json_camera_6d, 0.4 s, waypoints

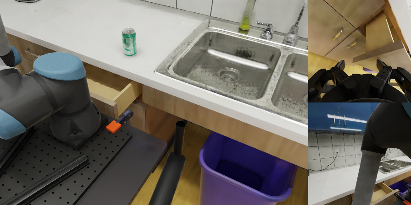R -532 -59 1137, 75 15 64, 65 -33 -69, 84. Camera 586, 0 -74 -68
{"arm": {"position": [-0.532, -0.059, 1.137], "rotation": [-0.107, -0.931, 0.349, 0.648, -0.332, -0.686], "gripper": 0.084}}

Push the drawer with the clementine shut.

{"arm": {"position": [-0.511, -0.080, 1.160], "rotation": [-0.104, -0.930, 0.353, 0.645, -0.333, -0.688], "gripper": 0.085}}
